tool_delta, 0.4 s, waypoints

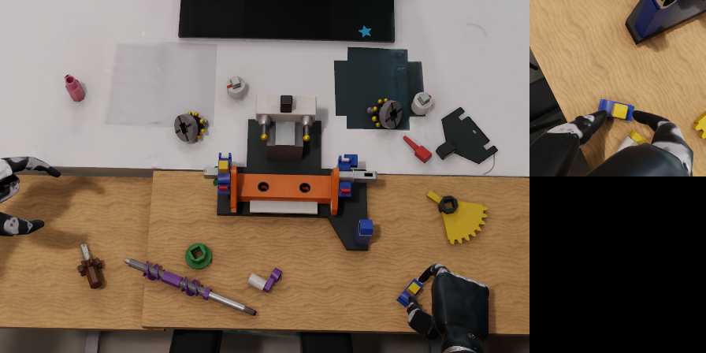R 225 1083 220, -38 87 32, 49 -10 87, 26, tips 10 93 162, 10 142 177, -5 101 117, -19 108 113, -38 117 111. L -296 934 310, 81 57 -14, 26 -13 96, 59, tips 9 93 160, 11 171 162, 26 112 111, 34 109 111, 57 108 108. Camera 1117, 0 94 35, 100 0 0

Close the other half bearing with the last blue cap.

R502501508500500500474t500502499i499493498m500500500 L500500500500500500505t500501500i500500500m500500500
